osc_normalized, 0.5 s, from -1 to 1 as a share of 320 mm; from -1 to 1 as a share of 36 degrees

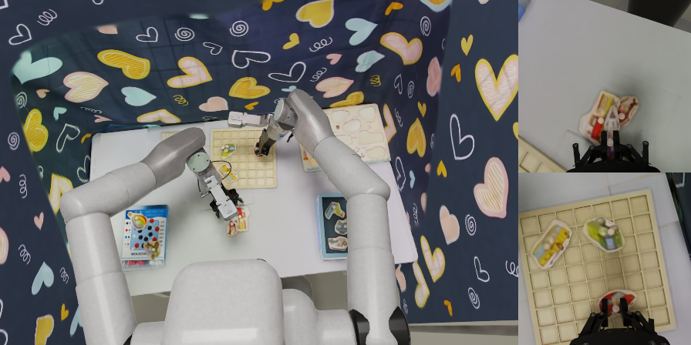R 569 -71 33, 7 37 -93, 97 -22 -2, 18. L 365 35 34, -39 -29 -88, -46 89 -9, 8. Camera 27 -40 1206, 36 -2 -93, -9 -100 -2

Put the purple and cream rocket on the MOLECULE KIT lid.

[0.000, 0.002, 0.045, -0.002, 0.001, 0.005, 0.48, 0.000, 0.001, 0.059, 0.000, 0.000, 0.000, 1.00]
